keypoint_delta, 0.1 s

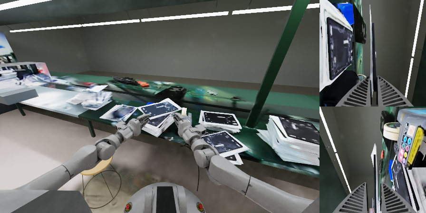R 102 411 663, -28 0 96, 0 100 0, 26. L -77 418 670, 56 0 83, -1 -100 0, 10. Base. Camera 614, 0 45 89, 100 1 0

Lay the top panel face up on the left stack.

R515502485502495501502504501 L486510508492511506492490506 B500500500
